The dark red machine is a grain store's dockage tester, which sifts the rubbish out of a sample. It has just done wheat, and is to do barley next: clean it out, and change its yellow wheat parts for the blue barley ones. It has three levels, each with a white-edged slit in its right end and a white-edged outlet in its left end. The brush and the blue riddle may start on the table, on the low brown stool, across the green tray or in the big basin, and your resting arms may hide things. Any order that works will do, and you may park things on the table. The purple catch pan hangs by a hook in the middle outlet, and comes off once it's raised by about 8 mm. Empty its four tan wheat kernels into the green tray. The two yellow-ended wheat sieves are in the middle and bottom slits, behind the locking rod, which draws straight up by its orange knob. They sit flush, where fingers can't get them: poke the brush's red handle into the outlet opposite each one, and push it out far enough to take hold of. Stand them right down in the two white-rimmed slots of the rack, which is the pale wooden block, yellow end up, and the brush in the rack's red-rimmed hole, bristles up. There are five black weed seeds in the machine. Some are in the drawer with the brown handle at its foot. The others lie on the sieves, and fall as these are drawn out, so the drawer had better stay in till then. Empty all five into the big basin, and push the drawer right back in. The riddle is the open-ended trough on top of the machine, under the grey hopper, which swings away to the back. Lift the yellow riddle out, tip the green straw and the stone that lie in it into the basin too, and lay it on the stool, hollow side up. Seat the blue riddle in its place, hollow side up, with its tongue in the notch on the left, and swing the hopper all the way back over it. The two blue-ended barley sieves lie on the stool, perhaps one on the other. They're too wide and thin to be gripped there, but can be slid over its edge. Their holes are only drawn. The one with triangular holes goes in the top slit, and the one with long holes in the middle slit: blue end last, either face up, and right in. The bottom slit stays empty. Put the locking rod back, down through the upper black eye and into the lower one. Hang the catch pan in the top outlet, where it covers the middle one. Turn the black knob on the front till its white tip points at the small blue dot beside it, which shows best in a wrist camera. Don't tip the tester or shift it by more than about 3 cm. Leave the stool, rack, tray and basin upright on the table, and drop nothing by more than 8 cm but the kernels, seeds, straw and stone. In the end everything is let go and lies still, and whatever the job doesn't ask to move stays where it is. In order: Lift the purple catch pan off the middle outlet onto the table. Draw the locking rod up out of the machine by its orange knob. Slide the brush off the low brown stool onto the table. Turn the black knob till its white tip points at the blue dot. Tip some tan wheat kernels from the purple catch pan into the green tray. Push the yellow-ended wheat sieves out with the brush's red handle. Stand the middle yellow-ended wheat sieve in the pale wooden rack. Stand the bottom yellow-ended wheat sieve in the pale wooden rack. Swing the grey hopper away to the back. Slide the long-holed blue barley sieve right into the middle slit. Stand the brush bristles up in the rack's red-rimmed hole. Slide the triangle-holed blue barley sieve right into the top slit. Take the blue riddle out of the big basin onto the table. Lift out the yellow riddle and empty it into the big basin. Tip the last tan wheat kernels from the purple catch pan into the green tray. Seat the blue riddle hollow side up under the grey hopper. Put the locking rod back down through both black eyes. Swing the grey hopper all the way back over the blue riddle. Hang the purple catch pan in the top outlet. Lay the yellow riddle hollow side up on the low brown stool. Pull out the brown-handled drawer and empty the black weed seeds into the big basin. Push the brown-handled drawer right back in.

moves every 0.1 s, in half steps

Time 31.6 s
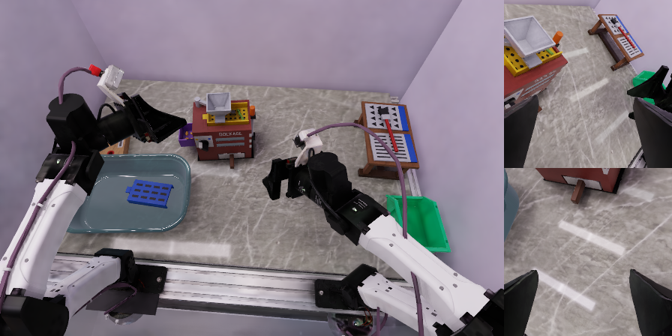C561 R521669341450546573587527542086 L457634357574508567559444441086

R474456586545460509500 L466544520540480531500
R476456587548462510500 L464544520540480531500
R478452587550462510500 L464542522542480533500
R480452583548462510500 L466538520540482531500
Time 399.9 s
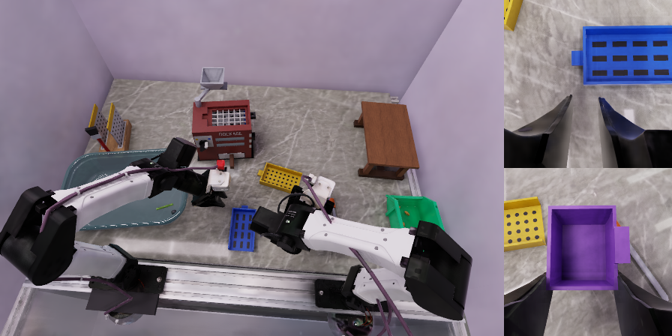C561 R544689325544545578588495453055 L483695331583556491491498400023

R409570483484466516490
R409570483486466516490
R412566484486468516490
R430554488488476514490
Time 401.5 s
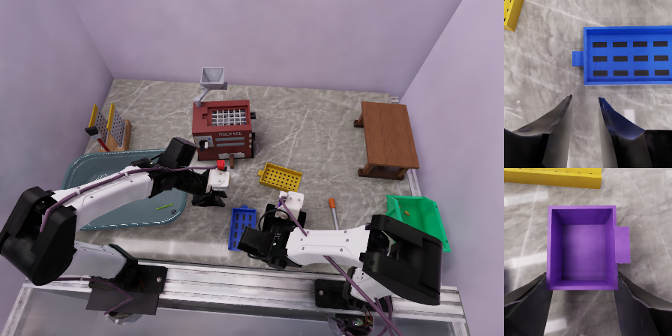C561 R528707323523552582597497474055 L483695331583556491491498400023

R487524493493498509490
R489522493493498507490
R491524493493498507490
R491522493493498507490
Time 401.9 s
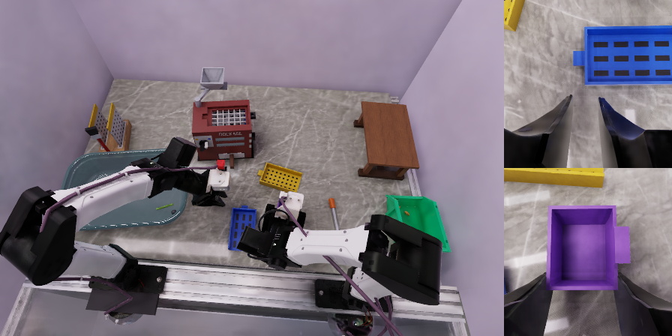C561 R528708323522552582597499474055 L483695332583556492491498400023

R491520493493498505490
R491514495494498503490
R494506499
hold
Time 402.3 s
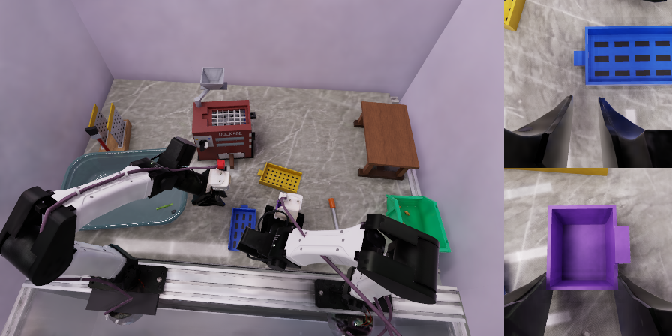C561 R527710322521555581597500475055 L483695332583556492491498400023

hold
hold
hold
R502498500500500500529
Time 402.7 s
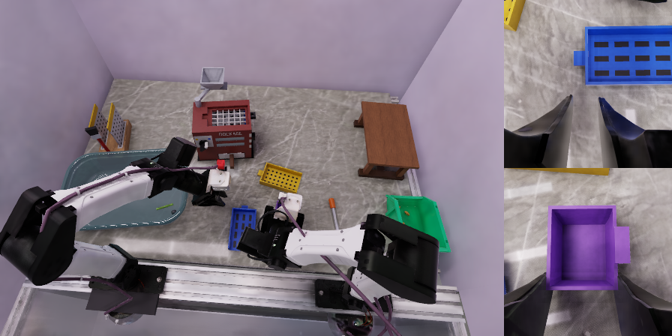C561 R526710322521555581597500475055 L483695332583556492491498400023

R502498500500500500529
R502498500500500500528
hold
hold
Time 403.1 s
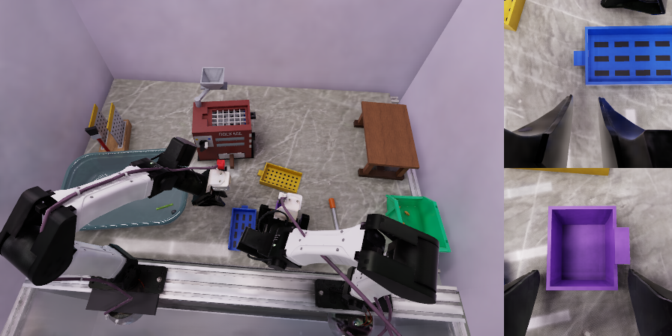C561 R526710322521555581597499476083 L483695332583556492491498400023

hold
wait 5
R498472486
R495448472
R493448473
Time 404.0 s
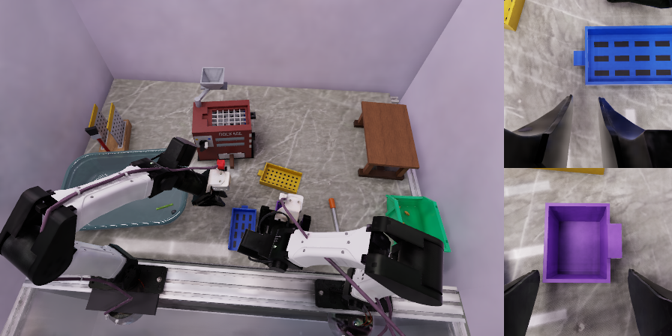C561 R527707320520556581597498477083 L483695332583556492491498400022

R496430484494500503500 L519504508504498498500
R514424498488502501500 L540508515505494493500
R522410501480500500500 L557512523509490491500
R516430502484500500500 L546510517507492493500
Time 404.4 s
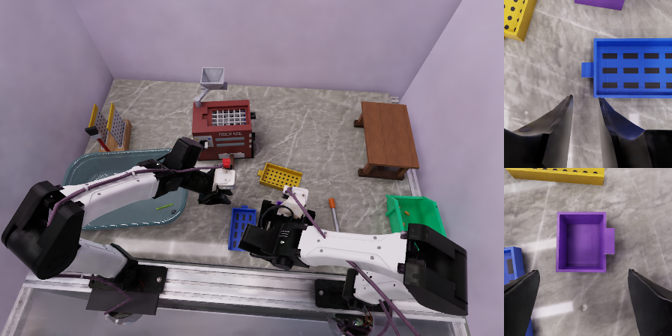C561 R527695319518559579597502476083 L489696334584554495493501400022

R525444509471494497500 L540528495500498500500
R540464513459490493500 L535548474493504505500
R534472512461490495500 L526552467491504507500
R530474518460486501500 L515540474493502507500
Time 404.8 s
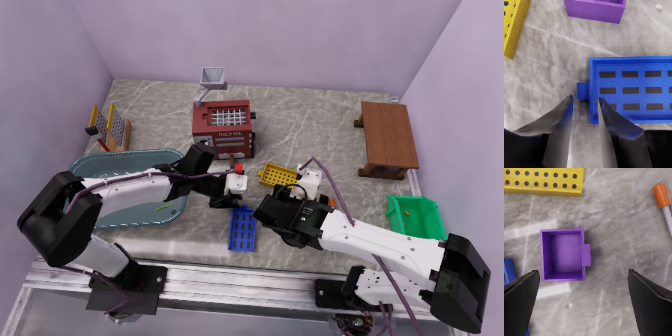C561 R534689322520570569597498474083 L495701332583555492491499400022

R522488515454478502500 L499518488
R531504522444478503500 L506516499502496500500
R536506530442478505500 L517522504504496498500
R527516527441472509500 L522534499
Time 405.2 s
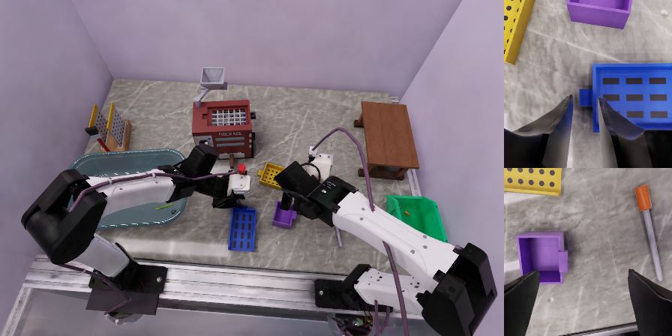C561 R543689327518584551597494476083 L497702333584554493492500400022

R525526525439470509500 L521542491
R523528525439470511500 L510548485498500502500
R525524527439472513500 L500552480495500505500
R526522529441472513500 L492542483495500505500
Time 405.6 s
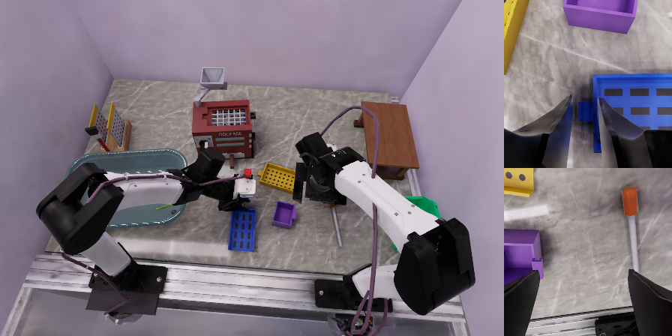C561 R551693332512596525598491485083 L500707332584554493492500400022

R530522529441474513500 L490532483497500504500
R533522526441474513500 L490518485
R535522524441476515500 L490514485
R522514513457482513500 L490516485
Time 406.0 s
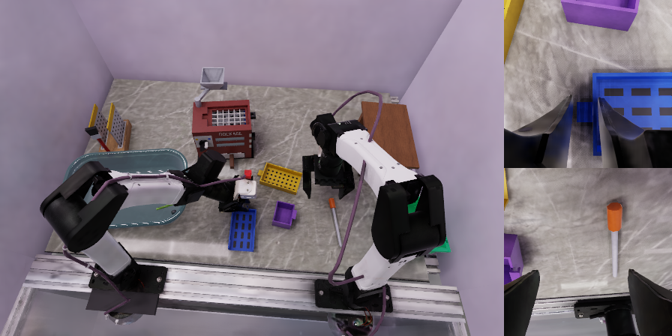C561 R558697338508600499600492495083 L500708332584554493492500400022

R519512510461484513500 L490516483
R519508504463486510500 L490514485
R520508512463488510500 L495506493
R515510508471492508500
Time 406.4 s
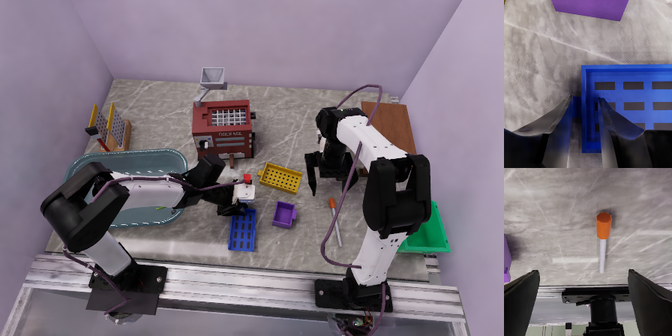C561 R561699341505599484600495502083 L499710330582556492491498400022

R514508500473494507500 L500496502
R510502499475494507500 L500496502
R509502505477496507500
R509506507477496507500
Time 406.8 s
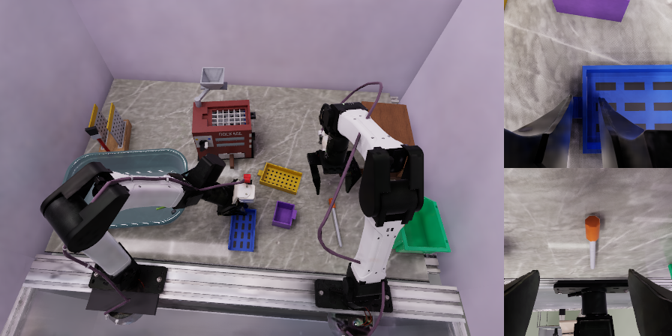C561 R564700342505597476600496505083 L499710330583556492491498400022

R510508501475498507500
R510506501475498507500
R508506501477498507500
R504504498483500506500
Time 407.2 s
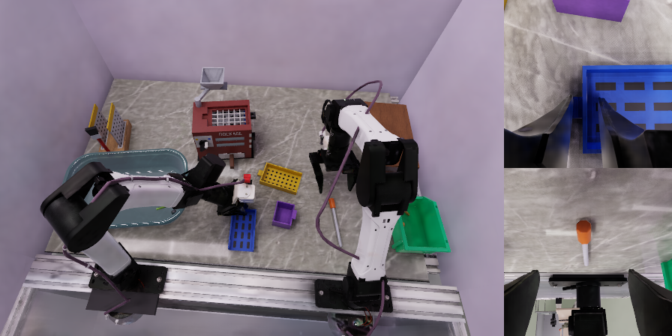C561 R566701344505595469600497507083 L499710330583556492491498400022

R499500492487500506500
R495498493489502505500
R493498495491502505500
R494500497493502505500
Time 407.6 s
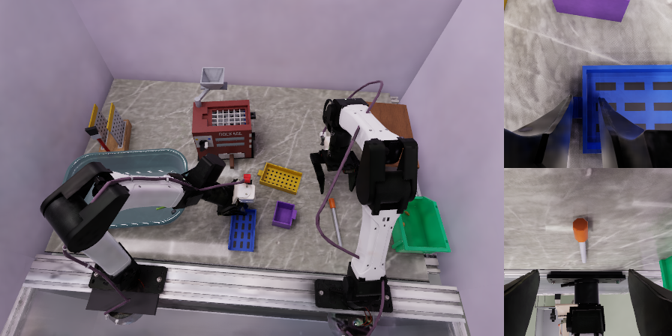C561 R567701343505594467600498507083 L499710330583556492491498400022

R494502497493502505500
R494502497493502505500
R496502497494502503500
hold
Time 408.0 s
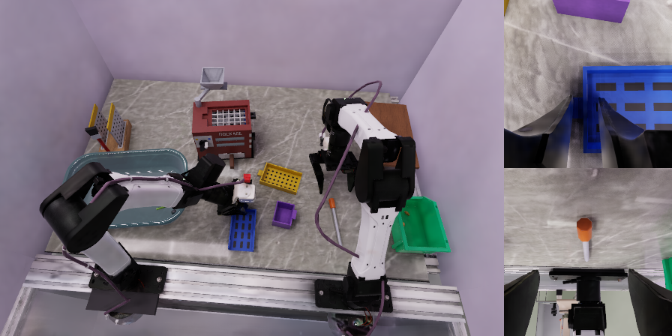C561 R566701343503593464600499506083 L499710330583556492491499400022

hold
hold
hold
hold
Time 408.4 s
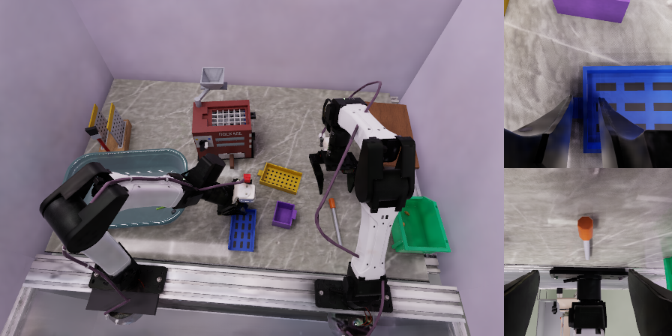C561 R566701343503593463600500506083 L499710330583556492491499400022

R502500502502500500460 L500500498498500500478
R502500502502500500460 L500500498498500500478
R500500502502500500460 L500500498498500500487
R500500502502500500486
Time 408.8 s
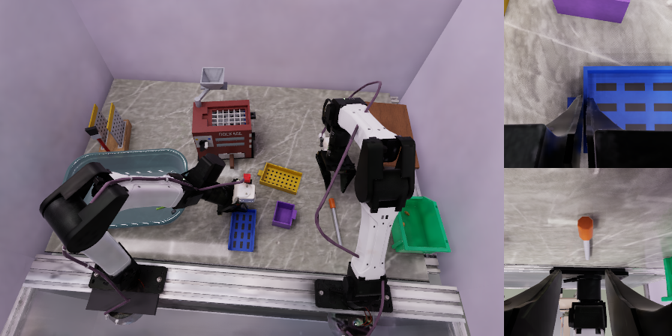C561 R566701343503593463600500506037 L499710330583556492492498400003

R500500502502500500491
hold
hold
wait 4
R499524506506500501500
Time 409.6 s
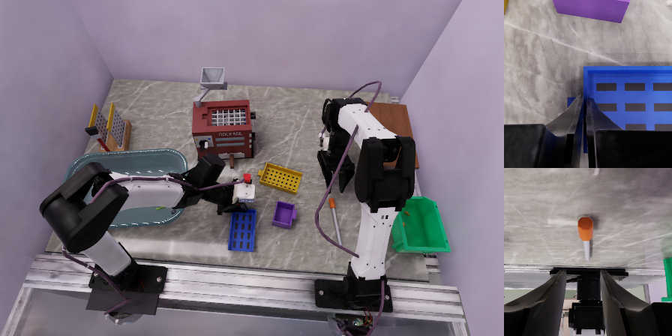C561 R566701343502593464600500506033 L499710330583556492492498400004

R499546510510500501500
R501554494506500499500 L497470504500496500498
R502550480500500500500 L495442509500492500498
R503536475496500500500 L493426513502490500498
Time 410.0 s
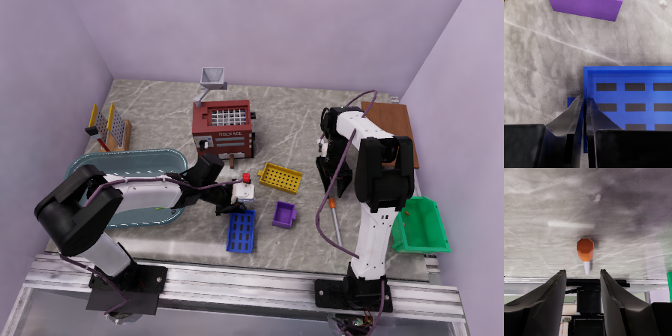C561 R566709341502593464600500506033 L498707329582556492492497400004

R502520486 L494412535506480497498
R501508494 L491412556508468499498
L485430558506464501498
R500514498502498500500 L480428567506458501498
